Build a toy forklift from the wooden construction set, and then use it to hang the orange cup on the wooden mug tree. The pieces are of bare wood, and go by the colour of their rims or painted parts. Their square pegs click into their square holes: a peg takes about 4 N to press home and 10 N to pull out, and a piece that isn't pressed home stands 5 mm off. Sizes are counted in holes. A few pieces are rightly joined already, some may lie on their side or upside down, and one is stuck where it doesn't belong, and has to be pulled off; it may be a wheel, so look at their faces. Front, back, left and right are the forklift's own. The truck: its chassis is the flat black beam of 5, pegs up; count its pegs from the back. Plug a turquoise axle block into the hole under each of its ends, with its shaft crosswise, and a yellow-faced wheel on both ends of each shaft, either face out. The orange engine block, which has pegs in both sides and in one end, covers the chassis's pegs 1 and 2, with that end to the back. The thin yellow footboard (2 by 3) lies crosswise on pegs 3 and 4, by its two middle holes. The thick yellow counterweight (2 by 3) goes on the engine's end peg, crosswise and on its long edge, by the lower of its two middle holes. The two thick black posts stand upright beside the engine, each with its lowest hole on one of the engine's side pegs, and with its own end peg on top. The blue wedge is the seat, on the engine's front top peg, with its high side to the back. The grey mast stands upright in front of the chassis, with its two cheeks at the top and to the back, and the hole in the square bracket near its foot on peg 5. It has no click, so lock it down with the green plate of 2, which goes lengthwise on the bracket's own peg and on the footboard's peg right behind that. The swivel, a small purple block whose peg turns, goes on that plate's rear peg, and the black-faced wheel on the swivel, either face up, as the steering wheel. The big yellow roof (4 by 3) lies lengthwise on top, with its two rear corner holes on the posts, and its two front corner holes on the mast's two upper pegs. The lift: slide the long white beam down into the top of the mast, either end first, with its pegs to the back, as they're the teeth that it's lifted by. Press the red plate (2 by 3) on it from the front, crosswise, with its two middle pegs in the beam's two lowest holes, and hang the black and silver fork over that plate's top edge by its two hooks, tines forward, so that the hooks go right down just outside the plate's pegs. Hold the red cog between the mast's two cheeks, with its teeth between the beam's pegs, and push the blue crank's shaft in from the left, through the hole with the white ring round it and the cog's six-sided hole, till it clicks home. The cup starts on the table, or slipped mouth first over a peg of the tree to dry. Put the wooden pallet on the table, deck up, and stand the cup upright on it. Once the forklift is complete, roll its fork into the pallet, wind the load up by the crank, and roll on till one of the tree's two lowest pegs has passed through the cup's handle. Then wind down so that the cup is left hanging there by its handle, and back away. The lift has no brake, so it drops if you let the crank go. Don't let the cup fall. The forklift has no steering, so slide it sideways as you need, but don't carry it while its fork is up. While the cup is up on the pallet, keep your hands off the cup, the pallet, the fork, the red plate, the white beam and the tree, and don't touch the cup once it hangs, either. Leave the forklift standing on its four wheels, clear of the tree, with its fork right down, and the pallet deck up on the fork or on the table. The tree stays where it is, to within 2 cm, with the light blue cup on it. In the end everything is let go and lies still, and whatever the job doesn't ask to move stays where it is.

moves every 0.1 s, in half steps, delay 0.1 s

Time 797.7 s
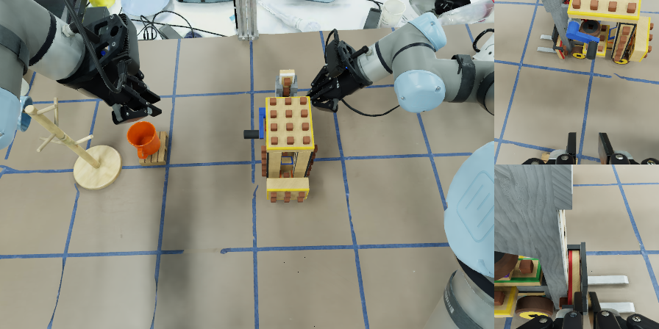C565 R528668369429570501502500600010 L454617335536592516512512401024

L642516545518624538500
L654520538516628538500
L664524532516632536500
L670528524514632534500
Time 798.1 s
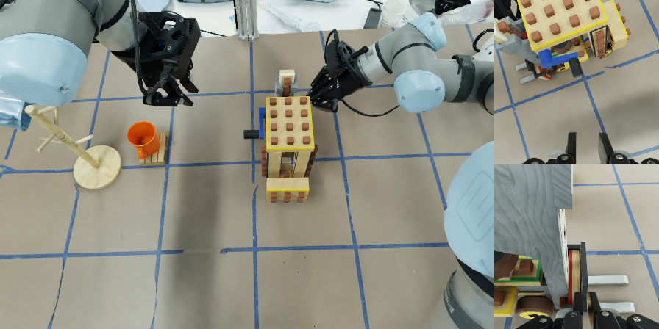C565 R528669369429570501502500600010 L470619341527596507461517409024

L674532516512630534500
L672534506510626532500
L666536498510620530500
L658536492508610526500
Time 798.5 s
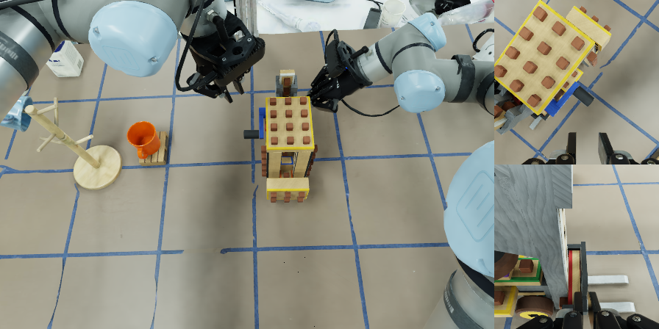C565 R528669369429570501502500600010 L490622343515599501418512444024

L642534487506600522500
L624532485504586520500
L600526485502568516500
L574520487502550512500
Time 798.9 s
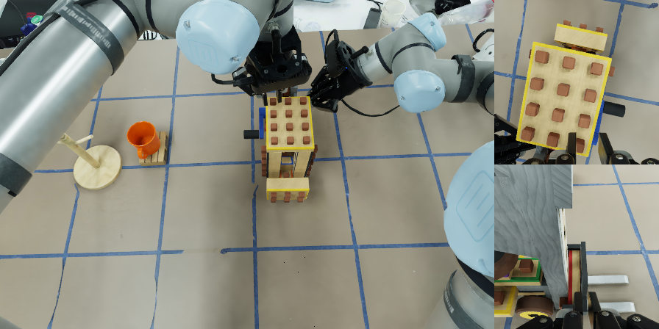C565 R528669369429570501502500600010 L508626342505600499401504484024

L548514492502532508500
L528508496500518504500
L514506498500510502500
L506504498
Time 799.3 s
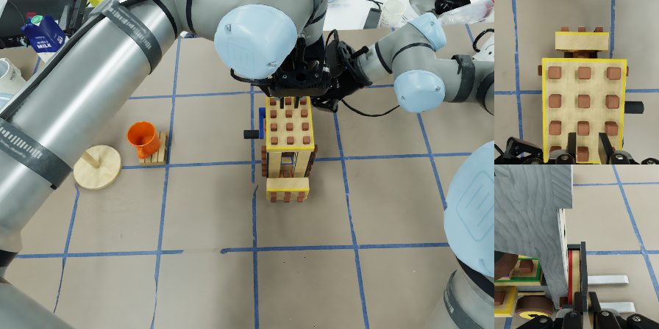C565 R528669369429570501502500600010 L515628341501600500400501500024

L504502500
L502502500
hold
hold
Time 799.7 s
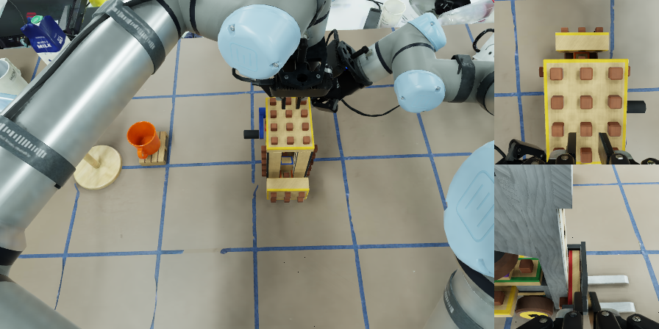C565 R528669369429570501502500600010 L515628340500600500400500502024

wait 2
L500500500500498500540
L500500500500498500540
L500500500500498500540
L500500500500500500540
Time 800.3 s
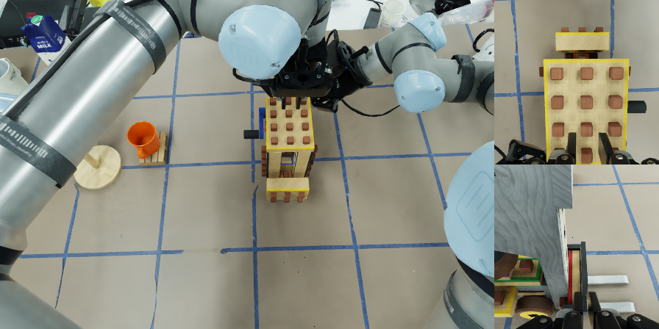C565 R528669369429570501502500600010 L516628340500600500400500502028

L500500500500500500540
L500500500500500500539
L500500500500500500524
L500500500500500500523
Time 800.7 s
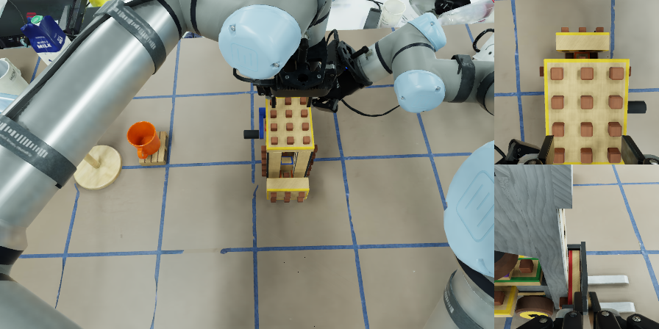C565 R528669369429570501502500600010 L516628340500600500400500501066

L500500500500500500520
L500500500500500500509
hold
hold
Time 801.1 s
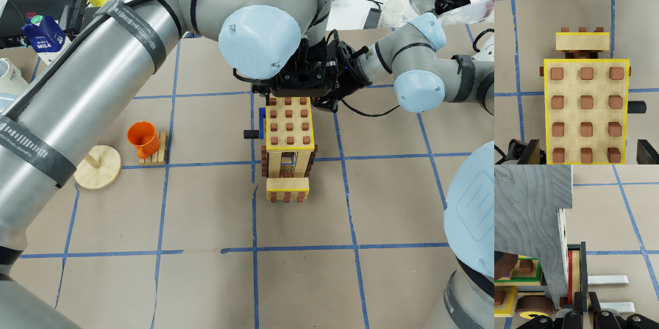C565 R528669369429570501502500600010 L516628340500600500400500501087

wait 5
L498508500
L498516500
L498524500
L498528500
L498528500
L498526502
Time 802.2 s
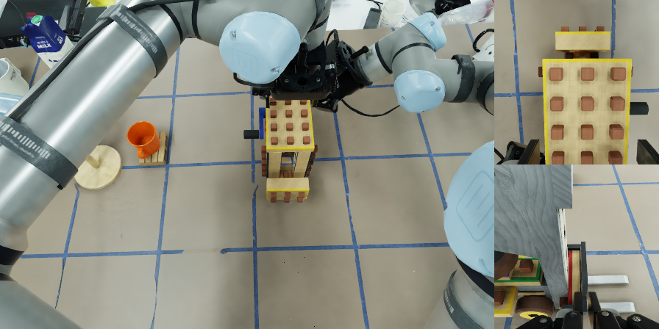C565 R528669369429570501502500600010 L516630340500600500400500501087

L498524500
L498522500
L498522500
L498520500
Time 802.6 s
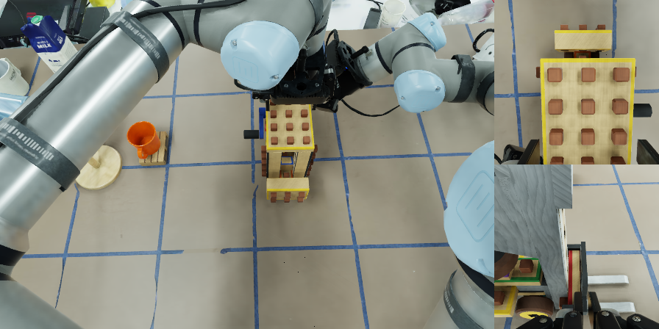C565 R528669369429570501502500600010 L516633341500600500400500502087

L498520500
L498518500
L498516500
L498514500
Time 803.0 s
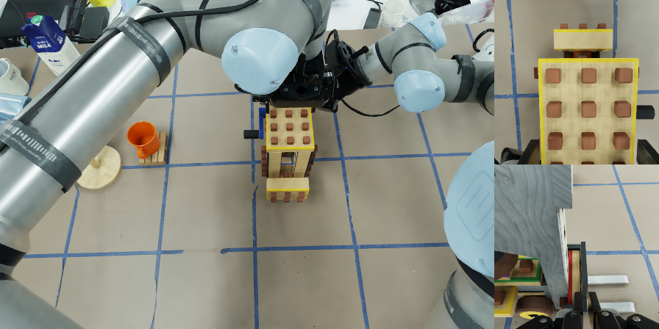C565 R528669369429570501502500600010 L516635340500600500400500502087

L498514502
L498512502
L498512500
L498512500
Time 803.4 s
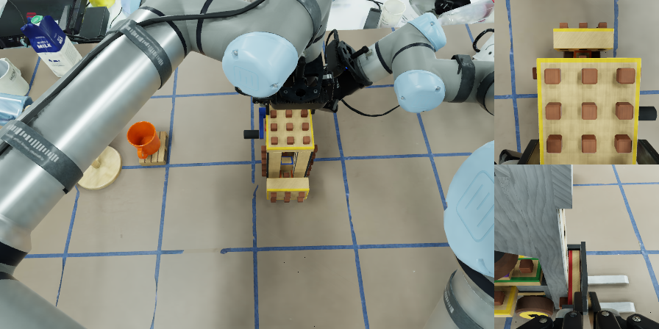C565 R528669369429570501502500600010 L516636341500600500400500502087

L498512500
L498512500
L498512500
L498510500
